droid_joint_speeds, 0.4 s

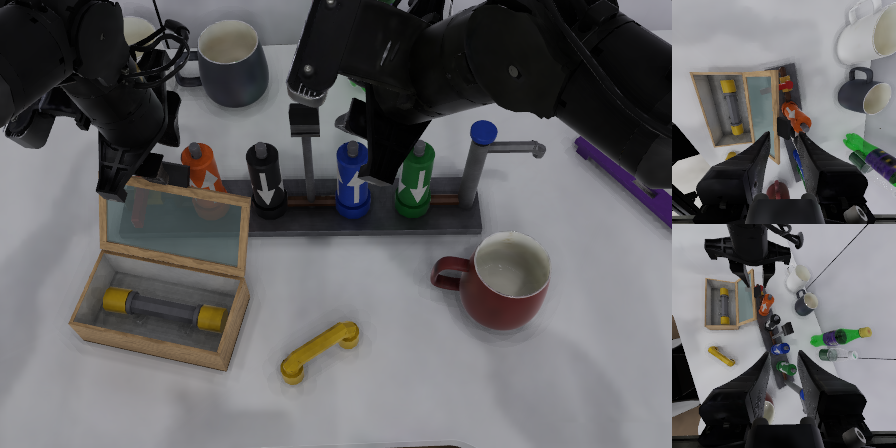R joints 41 94 -87 3 50 -42, 340 -16 295, 45 43 -78, 89 -26 37, 33. L joints -21 101 -82 2 62 -99, 371 180 175, 19 -5 -98, 96 -19 20, 34. Camera -23 -13 719, 50 3 -86, 2 -100 -2

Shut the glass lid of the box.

[0.00, 0.00, 0.00, 0.00, 0.00, 0.00, 0.66, 0.00, 0.05, 0.09, 0.00, -0.15, -0.01, 0.66]
